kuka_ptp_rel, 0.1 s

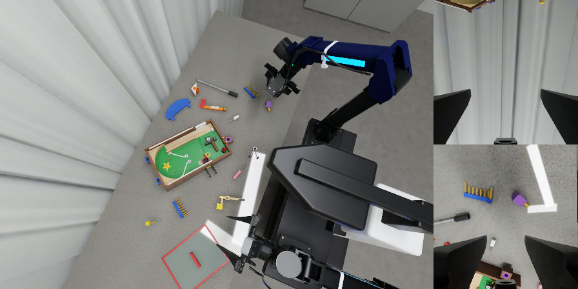R joints -27 85 55 -48 -9 -98, 265 -347 165, 19 11 -97, -94 31 -15, 51. L joints 2 3 1 -1 2 -2, 247 251 279, 100 0 -8, -1 100 -3, 84. Camera 303 190 962, 11 -26 -96, -92 -39 0

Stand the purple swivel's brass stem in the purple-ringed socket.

R: PTP_REL {A1 -1.72, A2 7.37, A3 5.42, A4 -4.33, A5 -0.97, A6 -7.15}
R: GRIP(40.9)
